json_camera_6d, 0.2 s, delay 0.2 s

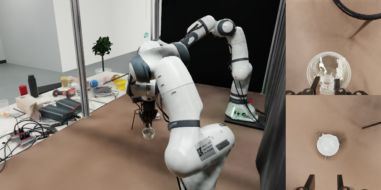R 78 -38 1593, -1 93 36, -93 13 -34, 34. L 36 183 1362, 0 93 37, 74 -25 62, 23. Camera 757, 0 -93 -36
{"right": {"position": [0.078, -0.038, 1.593], "rotation": [0.364, 0.337, -0.868, -0.932, 0.126, -0.341], "gripper": 0.034}, "left": {"position": [0.036, 0.183, 1.362], "rotation": [-0.671, -0.272, 0.690, 0.742, -0.248, 0.623], "gripper": 0.023}}

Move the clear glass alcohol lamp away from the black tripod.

{"right": {"position": [0.078, -0.038, 1.594], "rotation": [0.364, 0.338, -0.868, -0.931, 0.128, -0.341], "gripper": 0.034}, "left": {"position": [-0.008, 0.157, 1.312], "rotation": [-0.671, -0.265, 0.693, 0.742, -0.250, 0.623], "gripper": 0.000}}
